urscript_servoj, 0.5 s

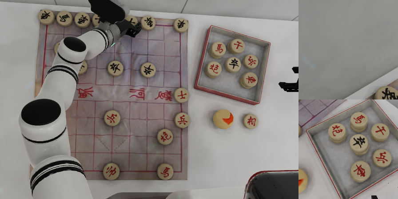R joints 37 50 -147 -94 -85 -37 161, 349 -282 112, 25 26 -93, 71 -71 -1, 57. L joints -49 -100 -34 -24 21 -24 88, 539 165 24, 56 -39 -73, -57 -82 0, 45. Camera 153 209 870, 17 -11 -98, -1 -99 11
servoj([0.6467, 0.8802, -2.5623, -1.6322, -1.4780, -0.6505, 2.8061]) # right
rq_move(22) # right
servoj([-0.8529, -1.7406, -0.5926, -0.4201, 0.3677, -0.4246, 1.5412]) # left
rq_move(72) # left

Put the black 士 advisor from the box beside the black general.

rq_move(19) # right
servoj([-0.8547, -1.7450, -0.5962, -0.4128, 0.3664, -0.4350, 1.5453]) # left
rq_move(97) # left
